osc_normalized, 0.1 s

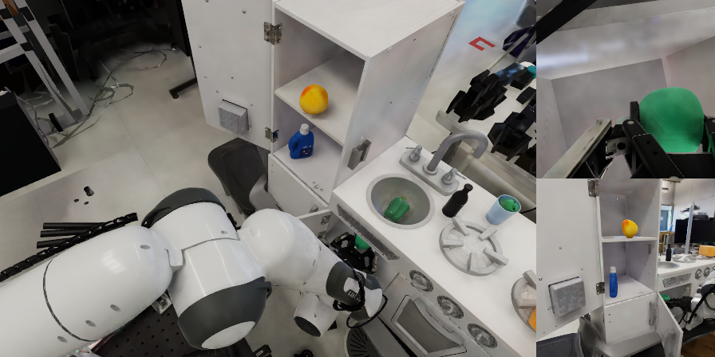R 779 -2 68, 88 38 -28, -33 92 19, 46. Camera 299 -251 987, 31 51 -80, 86 -52 0

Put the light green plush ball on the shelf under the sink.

[0.050, 0.023, -0.018, -0.003, 0.004, 0.000, 0.86]
